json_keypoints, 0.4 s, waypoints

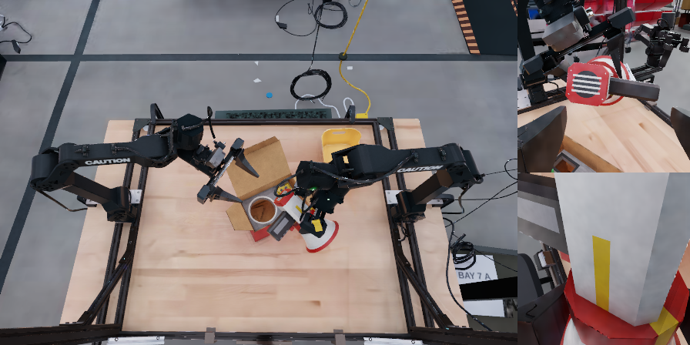R -86 -112 253, -31 37 -88, 82 -37 -44, 67. L -19 41 320, -49 -84 -21, -86 50 1, 73. Camera -299 -2 1032, 41 2 -91, 0 -100 -2
{"right": {"points": [-49.6, -156.5, 358.6, -122.0, -96.3, 272.5, -50.7, -128.3, 234.1]}, "left": {"points": [39.9, 142.0, 345.0, -59.5, 64.1, 320.0, 21.2, 17.3, 319.1]}}

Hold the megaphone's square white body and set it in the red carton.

{"right": {"points": [-47.2, -137.2, 363.0, -101.8, -80.6, 269.5, -62.2, -92.4, 250.3]}, "left": {"points": [39.9, 142.0, 344.8, -59.9, 64.3, 319.9, 21.5, 17.0, 318.9]}}
